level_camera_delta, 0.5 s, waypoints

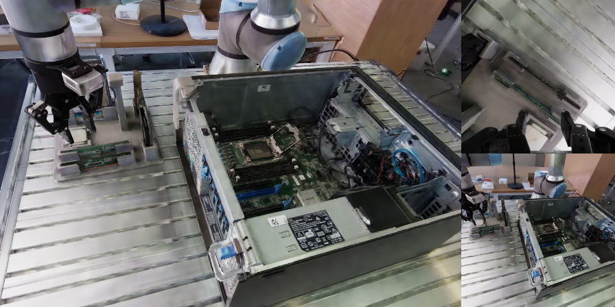R -251 421 431, 0 100 0, -55 0 -84, 45. Camera 504, 9 72 69, 99 -12 0

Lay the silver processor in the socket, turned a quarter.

R465521539500570500511
